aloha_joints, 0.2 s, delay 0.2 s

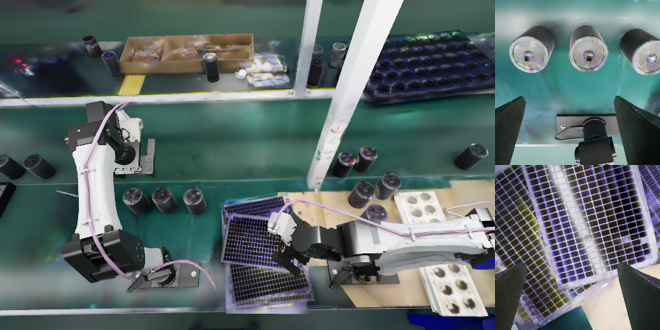R joints 87 54 41 -34 15 16, 46 -57 132, 29 63 -72, 91 -41 1, 87. L joints 15 78 87 -79 6 14, 243 367 233, 36 0 -93, 1 -100 0, 87. Camera -154 38 892, 54 1 -84, -1 -100 -2
[0.263, 1.360, 1.526, -1.380, 0.100, 0.245, 1.00, 1.524, 0.949, 0.710, -0.602, 0.267, 0.276, 1.00]

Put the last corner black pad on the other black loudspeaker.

done
